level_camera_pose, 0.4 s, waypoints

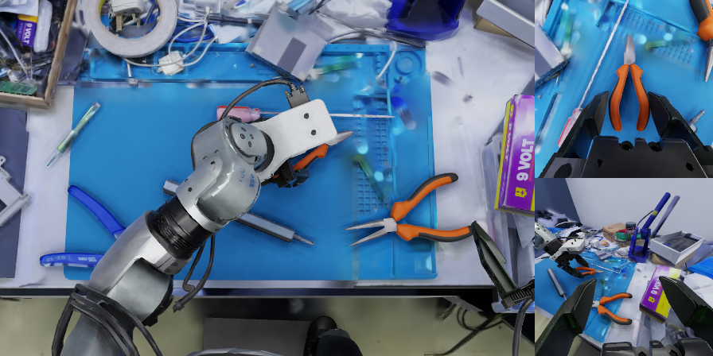R 271 674 94, -40 25 88, 91 3 41, 82. L 53 820 190, 48 86 16, 36 -2 -93, 53. Camera 847, 2 98 19, 100 -2 0
R568668274460525588591503541082 L513705297548586516536498407053

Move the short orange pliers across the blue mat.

L517706297548586517535499406012
